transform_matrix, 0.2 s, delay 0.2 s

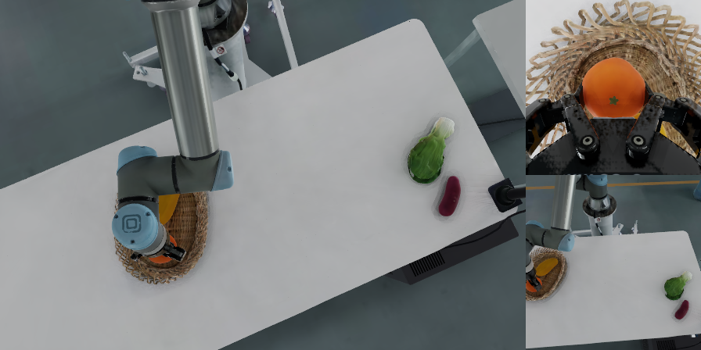R 680 -44 49, 16 -6 -98, -37 -93 0, 69. Camera 633 205 1073, -15 -1 -99, -6 100 0
matrix: 0.914 -0.371 0.164 0.680 -0.365 -0.929 -0.064 -0.044 0.176 -0.001 -0.984 0.049; gripper: 0.069

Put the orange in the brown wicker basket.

matrix: 0.915 -0.371 0.162 0.679 -0.365 -0.929 -0.062 -0.044 0.173 -0.002 -0.985 0.035; gripper: 0.029
